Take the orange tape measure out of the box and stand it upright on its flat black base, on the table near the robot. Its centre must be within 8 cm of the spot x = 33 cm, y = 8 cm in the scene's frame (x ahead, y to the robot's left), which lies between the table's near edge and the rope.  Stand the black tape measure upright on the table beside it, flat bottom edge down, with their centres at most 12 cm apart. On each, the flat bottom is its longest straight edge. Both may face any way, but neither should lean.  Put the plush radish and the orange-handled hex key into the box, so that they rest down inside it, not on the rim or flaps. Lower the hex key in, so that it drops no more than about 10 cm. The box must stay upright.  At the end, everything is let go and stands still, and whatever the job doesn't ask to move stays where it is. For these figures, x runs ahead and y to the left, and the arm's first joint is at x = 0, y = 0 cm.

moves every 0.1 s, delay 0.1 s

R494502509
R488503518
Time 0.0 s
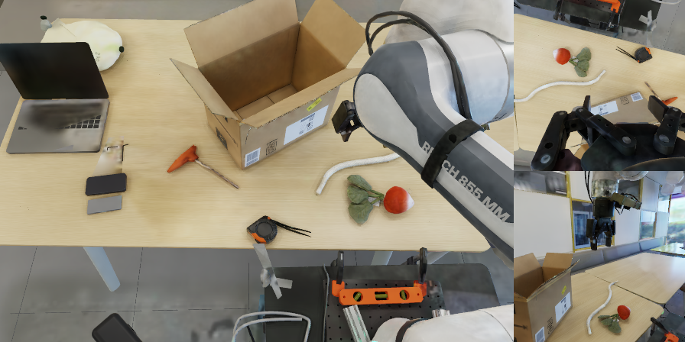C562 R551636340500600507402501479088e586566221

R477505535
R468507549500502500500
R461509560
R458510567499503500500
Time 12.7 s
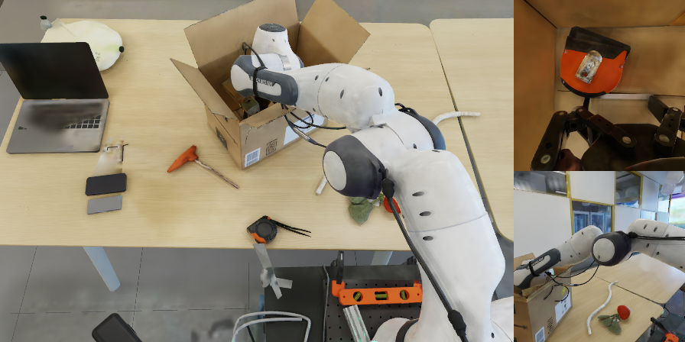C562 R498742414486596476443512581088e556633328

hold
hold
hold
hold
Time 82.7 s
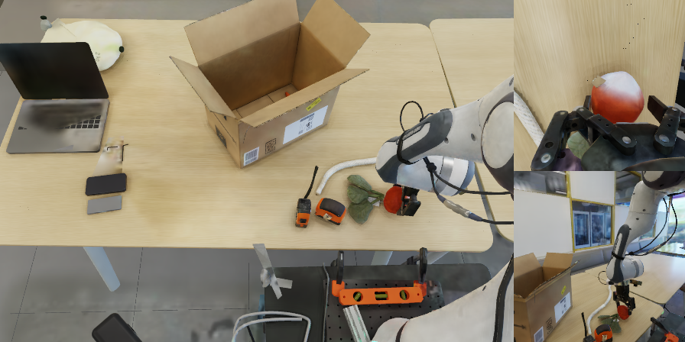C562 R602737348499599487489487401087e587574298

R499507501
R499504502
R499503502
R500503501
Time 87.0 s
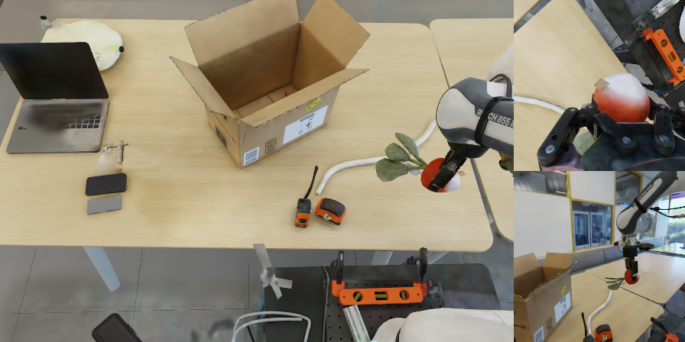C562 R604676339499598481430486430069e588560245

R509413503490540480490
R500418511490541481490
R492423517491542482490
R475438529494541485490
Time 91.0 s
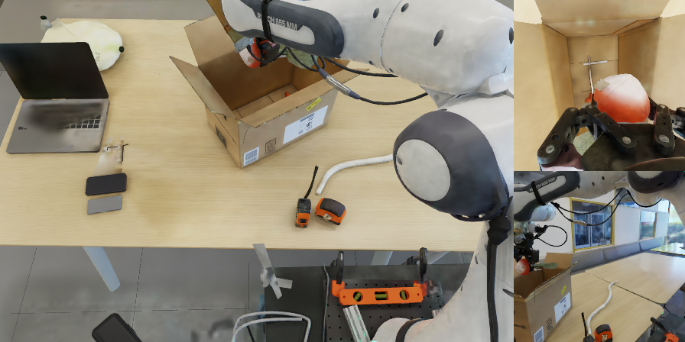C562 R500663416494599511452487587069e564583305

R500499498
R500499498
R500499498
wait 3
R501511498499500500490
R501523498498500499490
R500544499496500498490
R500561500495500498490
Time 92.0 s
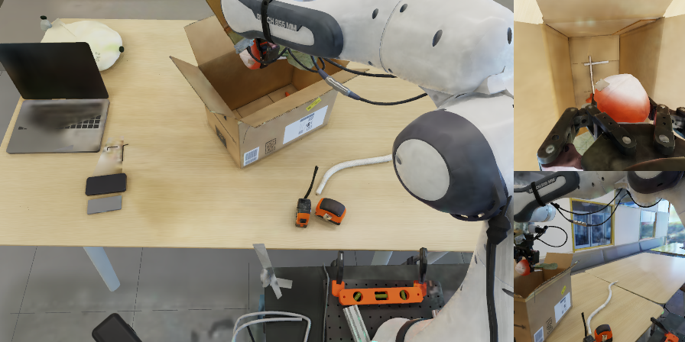C562 R500665416494599509452489587069e564584306

R499575502495500498490
R499580504495501498490
R498582506496500499490
R498580507496500499490
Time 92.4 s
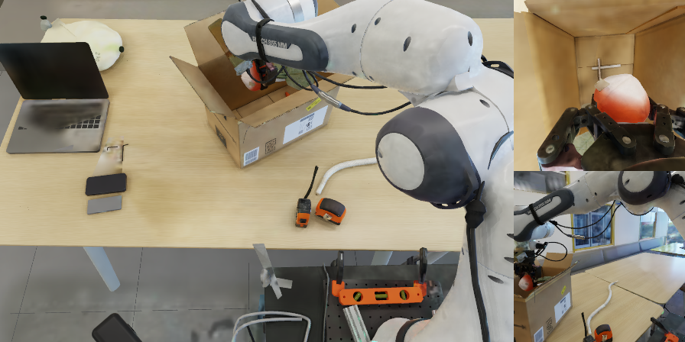C562 R501685414497600502451497587069e562590312

R497578508496499500490
R497577509496499500490
R497574509497498500490
R496572510497498500490
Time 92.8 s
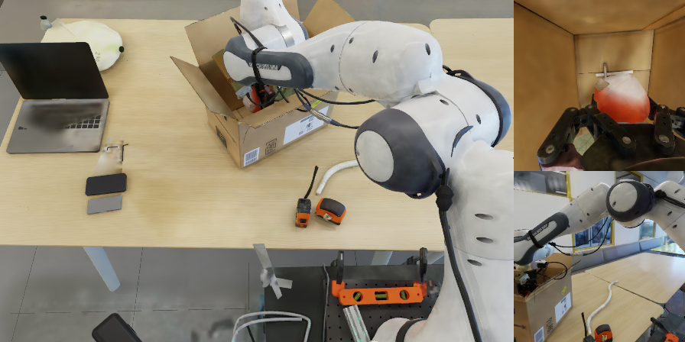C562 R501711413499600494452505587069e559603319

R495560510
R494549510500498499490
R494538511
R494531511503499499490
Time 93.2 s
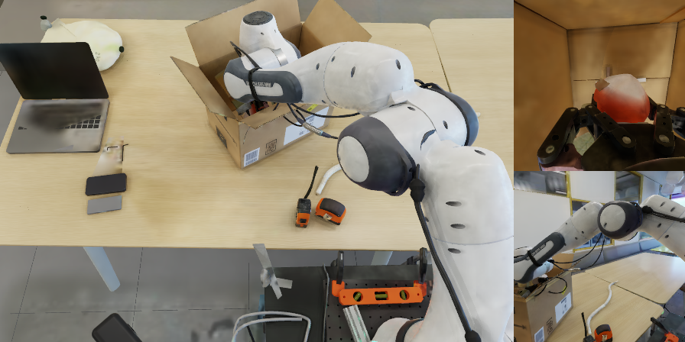C562 R501728413501600491451509587069e556613323

R495520510503499499490
R496512510503500500490
R497506509
R498503509
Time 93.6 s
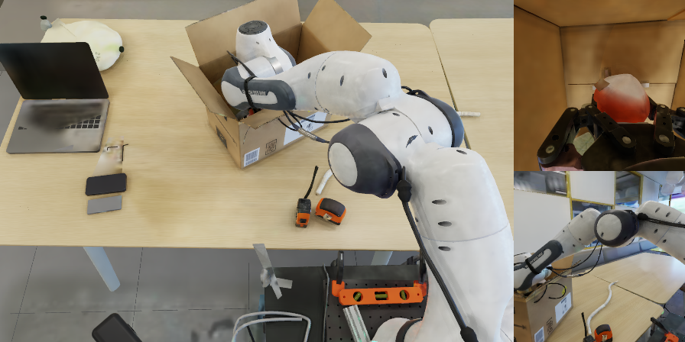C562 R500732413503600491451509586069e554617324

R499503508
R499504507
R498505505502500501519
R498504503501500500519
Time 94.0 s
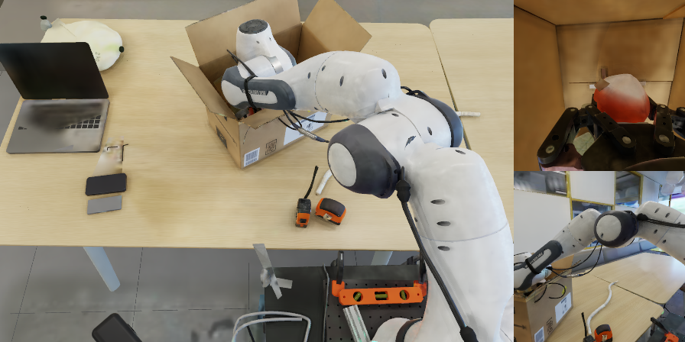C562 R500732415502600493451508587069e554618324

R499503501501500500519
R499501501500500500512
hold
hold
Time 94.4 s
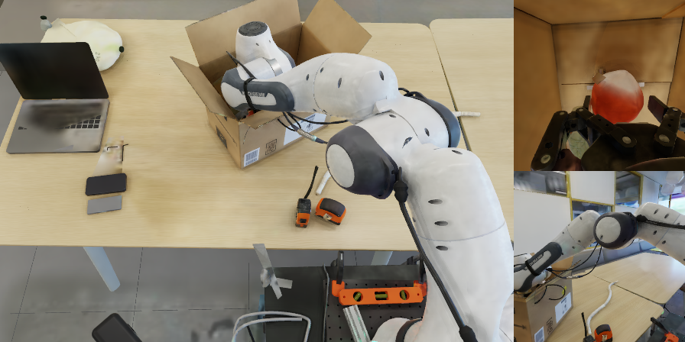C562 R500733416502600494451506587088e554619324

hold
hold
R501500498
R501500498
R501499498
R501499498
R501499498
R501499498
R501499498
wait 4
R500489500500500501500
R501478500500499502500
R501465500500499504500
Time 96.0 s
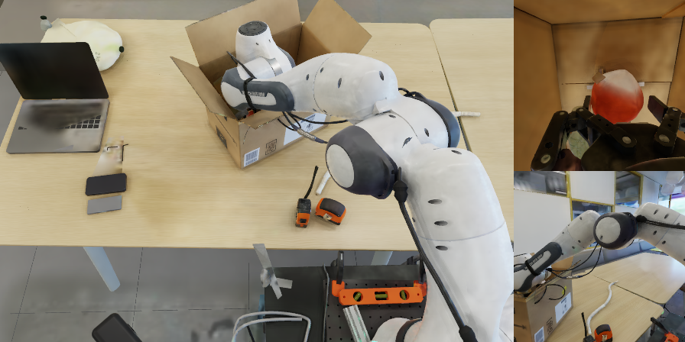C562 R500733416502600493451507587088e554618324

R502455498500498505500
R502442494500498504500
R502433490501498504500
R501425487502498503500
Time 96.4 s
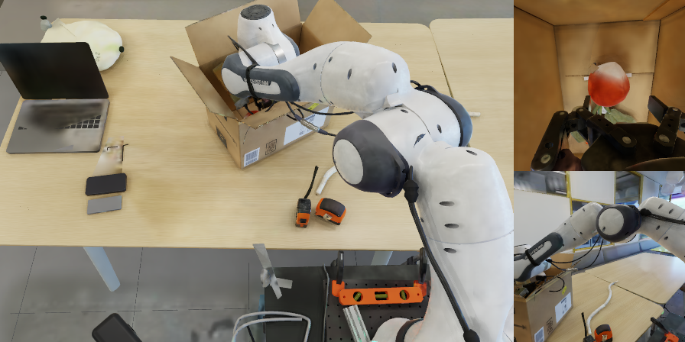C562 R500718419500600497451503587088e556610322

R501420485502498502500
R503419483503498502500
R504420483503499502500
R505422482503499502500
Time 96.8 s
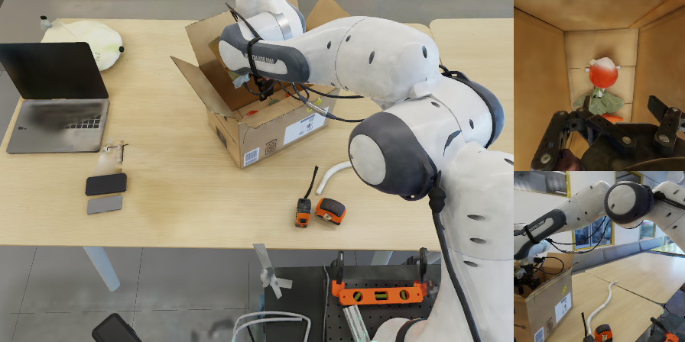C562 R500696419499600501451499587088e558599317

R505423481503500502500
R505424481503500503500
R505425482503500504500
R505427482503500504500
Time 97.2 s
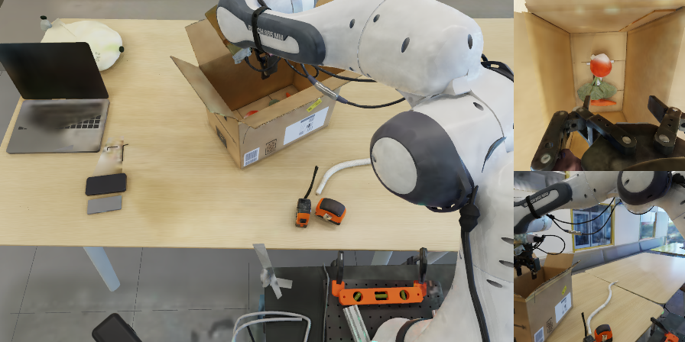C562 R501669417498600507451493587088e561587308

R505429483503500504500
R505440485502500503500
R504451487501500503500
R502472491
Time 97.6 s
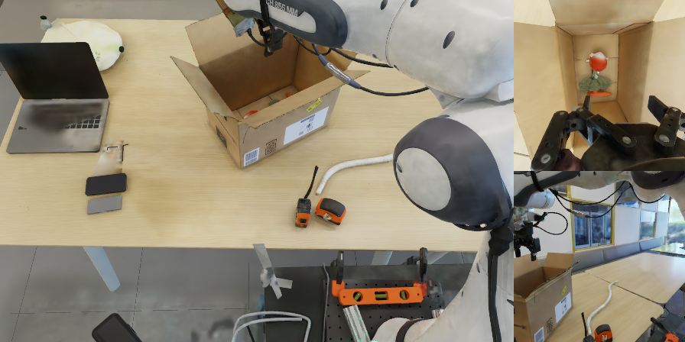C562 R502648413496599511452489587088e564580302

R500488495
R498499498
R498503499
R498503499
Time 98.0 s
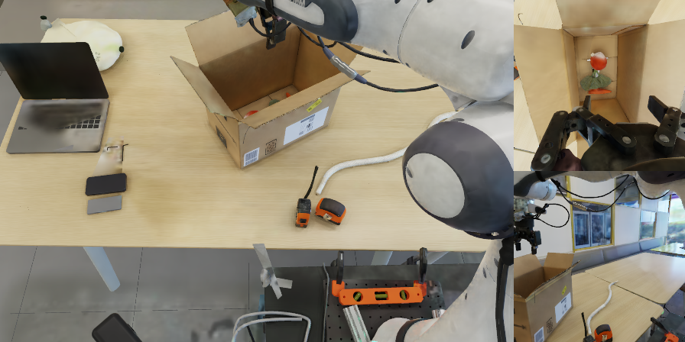C562 R502644412495599511453488587088e565578300

R498502499
R498502500
R498501500
hold
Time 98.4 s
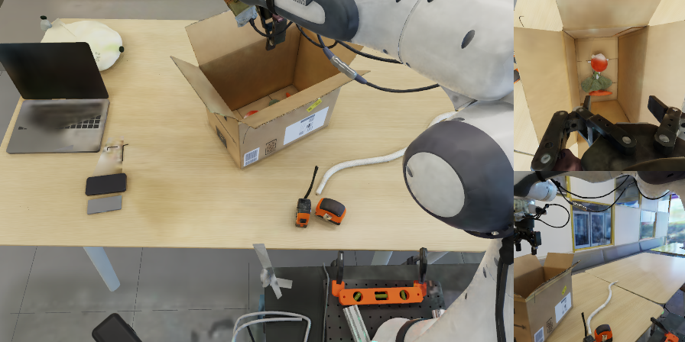C562 R502645412495599510453489587088e565578300

hold
hold
hold
hold
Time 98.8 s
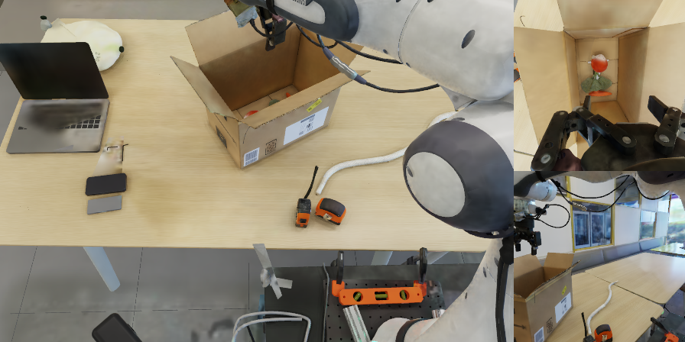C562 R502645412494599510452489587088e565578300

hold
hold
hold
hold
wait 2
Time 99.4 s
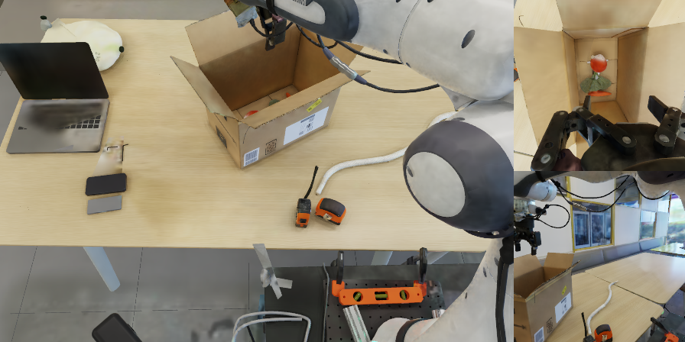C562 R502645412494599510452488587088e565578300

hold
hold
hold
hold
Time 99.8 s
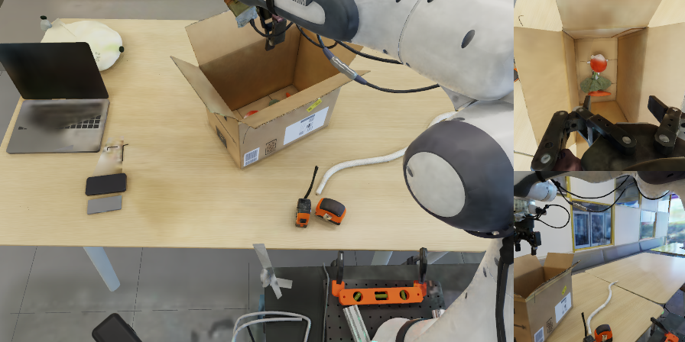C562 R502645412494599510452488587088e565578300

done
